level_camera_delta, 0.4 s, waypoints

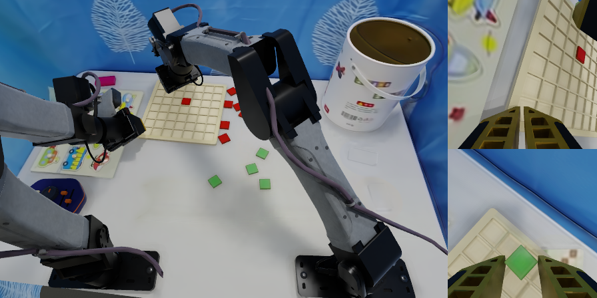R -155 524 576, -28 83 47, 84 -2 55, 32. L -238 535 416, 35 74 57, 84 -52 17, 2. Camera 555, -3 84 55, 100 4 0

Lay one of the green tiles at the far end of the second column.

R484497505500490504495 L499504498498500501499
